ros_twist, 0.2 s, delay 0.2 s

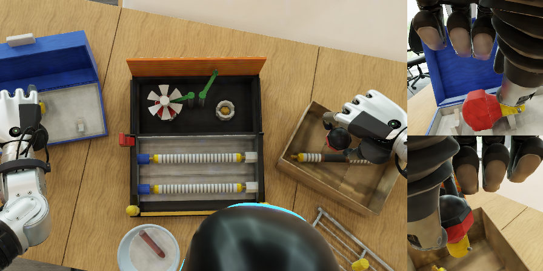R 300 -179 146, -21 18 -96, -74 -67 3, 36, tips -13 -82 137, -13 -131 139, 0 -89 87, 13 -92 84, 29 -94 79. L 271 307 80, 27 19 -94, 90 29 32, 25, tips -7 86 142, -9 122 145, 3 86 87, 16 91 87, 32 92 84. Camera 149 27 879, 16 0 -99, 18 -98 3

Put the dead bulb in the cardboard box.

right_twist: {linear: {x: -0.005, y: -0.009, z: -0.115}, angular: {x: 0.00, y: -0.01, z: 0.00}}
right_gripper: {position: 0.018}
right_thumb: {thumb_x: 0.000, thumb_y: 0.000, thumb_z: 0.000}
right_index: {index_x: 0.000, index_y: 0.000, index_z: 0.000}
right_middle: {middle_x: 0.000, middle_y: 0.000, middle_z: 0.000}
right_ring: {ring_x: 0.000, ring_y: 0.000, ring_z: 0.000}
right_little: {little_x: 0.000, little_y: 0.000, little_z: 0.000}
left_twist: {linear: {x: 0.000, y: 0.000, z: 0.000}, angular: {x: 0.00, y: 0.00, z: 0.00}}
left_gripper: {position: 0.029}
left_thumb: {thumb_x: 0.000, thumb_y: 0.000, thumb_z: 0.000}
left_index: {index_x: 0.000, index_y: 0.000, index_z: 0.000}
left_middle: {middle_x: 0.000, middle_y: 0.000, middle_z: 0.000}
left_ring: {ring_x: 0.000, ring_y: 0.000, ring_z: 0.000}
left_little: {little_x: 0.000, little_y: 0.000, little_z: 0.000}
